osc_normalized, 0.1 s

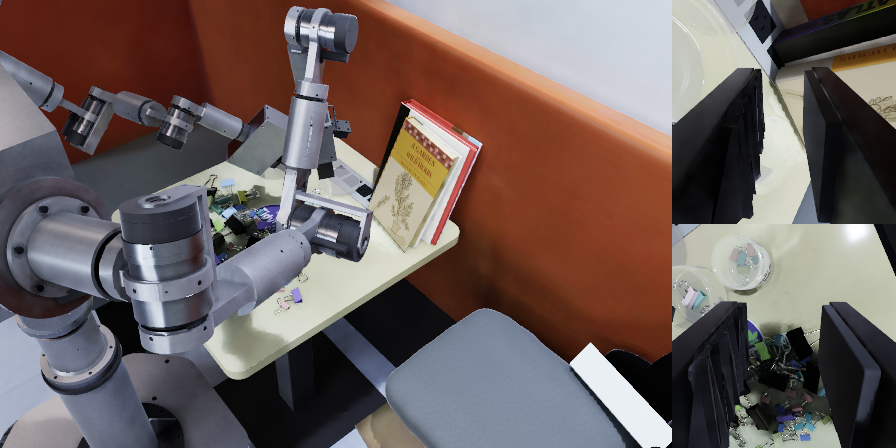R 431 -135 262, 20 7 -98, -50 -85 -17, 30. L 506 12 135, 70 -34 -63, 45 -47 76, 17. Camera -107 -822 939, 46 56 -69, 77 -64 -1

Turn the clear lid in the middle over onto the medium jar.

[0.000, 0.000, 0.000, 0.000, 0.000, 0.000, 0.17, 0.099, 0.074, -0.063, 0.093, 0.062, 0.011, 0.58]
